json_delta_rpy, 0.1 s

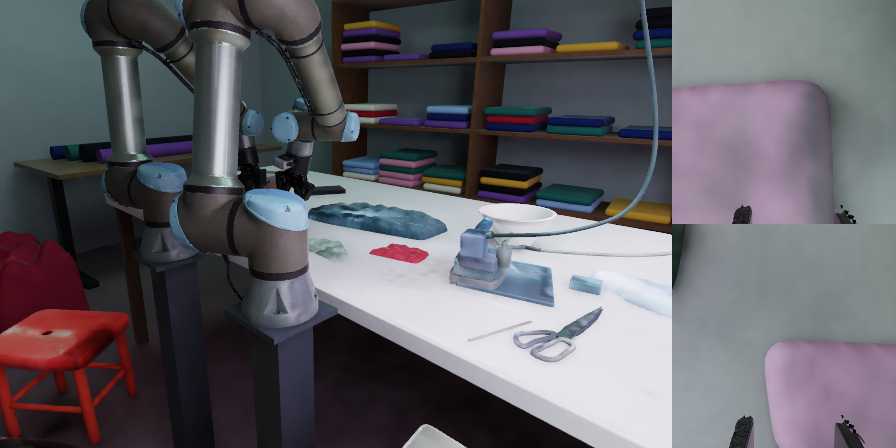R 367 169 92, -3 24 -97, -17 96 24, 44. L 380 363 80, 4 -25 -97, -5 97 -25, 44. Camera -490 -863 432, 69 67 -29, 70 -72 0

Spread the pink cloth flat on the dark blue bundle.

{"right": {"position": {"x": 0.0, "y": 1.9, "z": -8.9}, "rotation": {"roll": 0.2, "pitch": 0.2, "yaw": 0.0}, "grip": 0.50}, "left": {"position": {"x": -0.3, "y": 0.4, "z": -5.9}, "rotation": {"roll": -0.3, "pitch": 0.3, "yaw": 0.0}, "grip": 0.50}}
